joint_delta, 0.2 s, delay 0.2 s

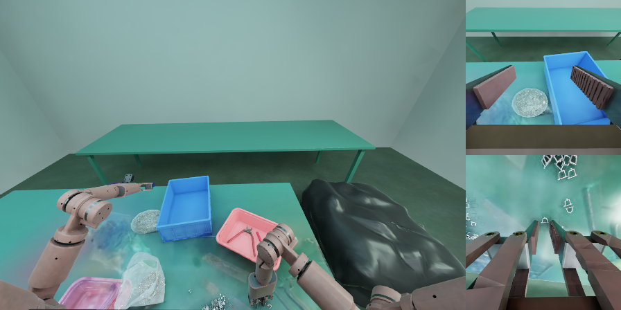R joints -77 114 65 -82 -8 99 28, 260 -80 18, -3 0 -100, 23 -97 0, 18. L joints -96 -93 101 -132 16 84 -22, 603 426 288, 82 0 -58, 0 -100 0, 81. Torso joints 137. Base. Camera 51 0 786, 85 2 -53, 1 -100 -2

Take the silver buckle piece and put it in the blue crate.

R512488485510521498518501 B500500500
